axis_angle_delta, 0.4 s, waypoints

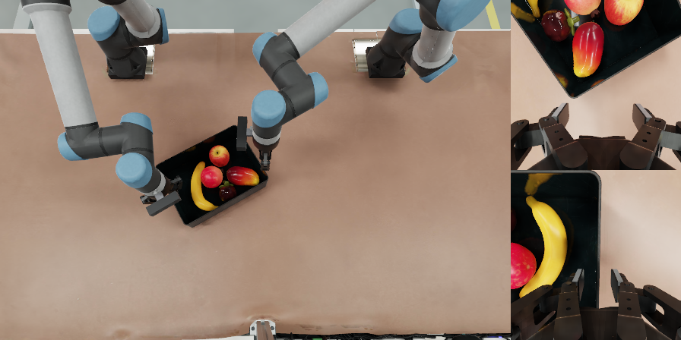R 577 -292 116, -2 3 -100, 51 -86 -4, 32. L 465 19 196, 0 1 -100, -100 4 0, 74. Camera 808 -20 1087, -31 1 -95, 1 100 1

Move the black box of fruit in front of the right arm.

right position: -0.3 -0.1 -2.1; rotation: -0.01 0.72 -0.69 0.6; gripper: 0.0
left position: 0.0 0.0 0.0; rotation: -0.29 -0.95 -0.07 0.1; gripper: 7.4
